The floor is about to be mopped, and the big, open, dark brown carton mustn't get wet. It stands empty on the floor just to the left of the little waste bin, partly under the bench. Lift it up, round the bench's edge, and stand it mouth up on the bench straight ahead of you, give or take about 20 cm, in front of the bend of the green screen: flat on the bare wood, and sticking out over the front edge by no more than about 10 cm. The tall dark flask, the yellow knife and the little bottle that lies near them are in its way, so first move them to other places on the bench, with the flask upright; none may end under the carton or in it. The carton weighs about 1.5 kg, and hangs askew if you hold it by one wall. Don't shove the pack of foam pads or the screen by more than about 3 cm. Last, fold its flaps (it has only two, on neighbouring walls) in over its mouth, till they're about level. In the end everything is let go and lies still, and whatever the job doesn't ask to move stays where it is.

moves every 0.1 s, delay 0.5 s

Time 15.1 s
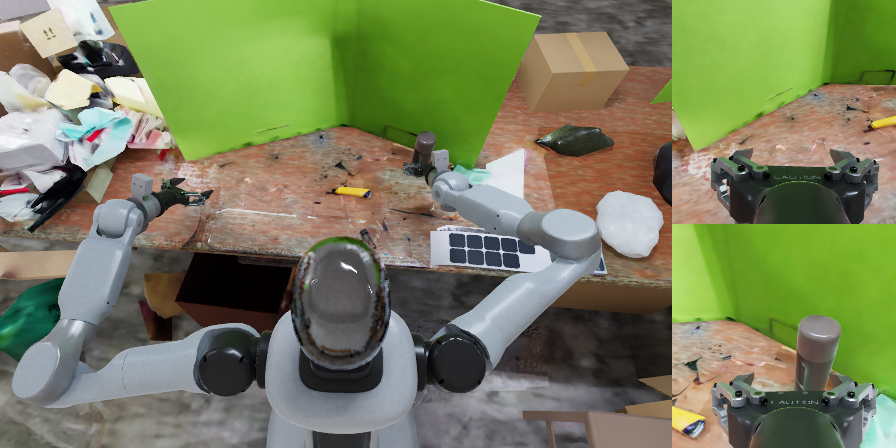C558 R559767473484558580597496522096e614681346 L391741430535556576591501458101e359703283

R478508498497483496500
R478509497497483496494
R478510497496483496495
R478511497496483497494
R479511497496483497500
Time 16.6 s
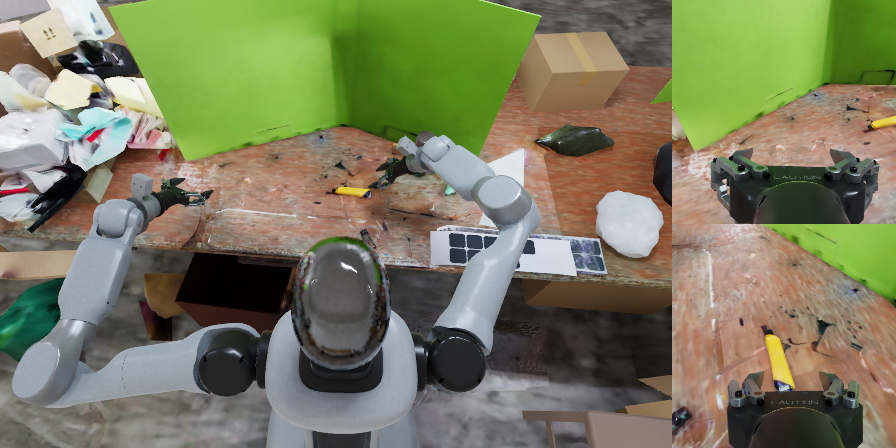C558 R520782463442578524534497594073e587683368 L391741430535556576591501458101e359703283

R491505499499494499500
R494504500499495499500
R495503499499496499500
R494504500499496499500
R494504499499495499500
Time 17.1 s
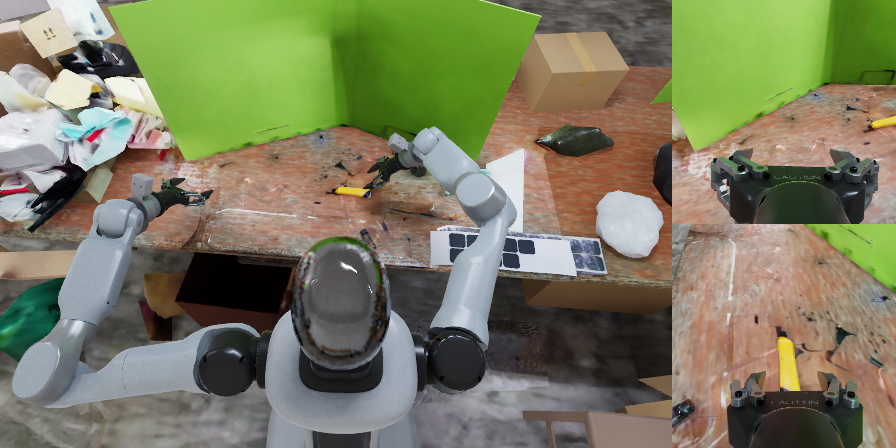C558 R516784463441580514521498598071e577687372 L391741430535556576591501458101e359703283

R497503500
hold
hold
hold
R493514502
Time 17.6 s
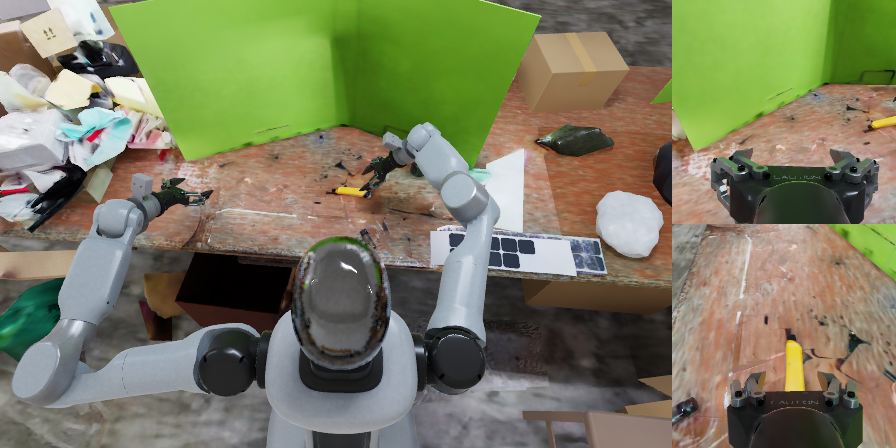C558 R512785462442581507512500599071e571691374 L391741430535556576591501458101e359703283

R485527504
R482528502
R483526504
R485526507
R484526505
R492514504500500501460e469534495
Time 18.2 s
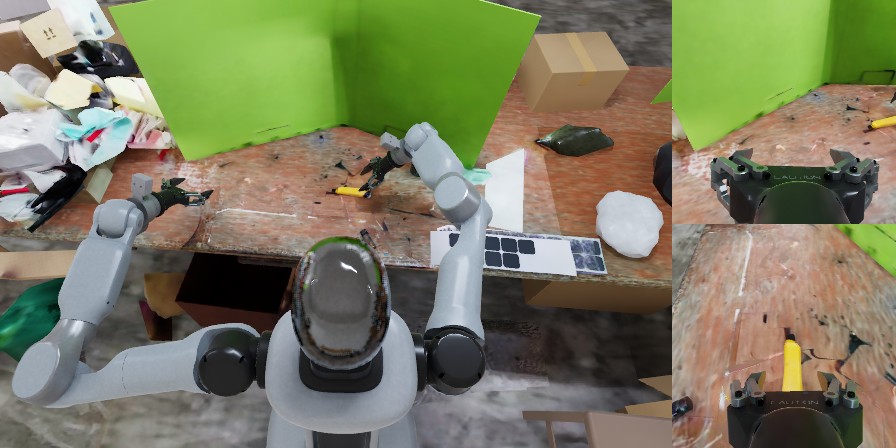C558 R510790463442581507512500599071e565697375 L391741430535556576591501458101e359703283

R501502505501501500460
R505498505501501500460
R500499501500500500460
R498499500500500500468
R497499500500500501468
